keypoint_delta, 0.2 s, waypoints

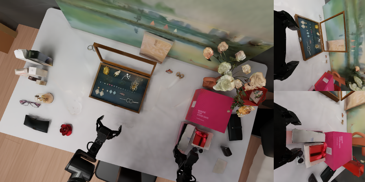R 287 1091 -282, 22 82 53, 93 -1 -37, 88. L -140 1005 -98, 39 60 70, 87 3 -50, 107. Camera 1171, 0 100 7, 100 0 0

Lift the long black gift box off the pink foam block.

R500521506506500499496502500
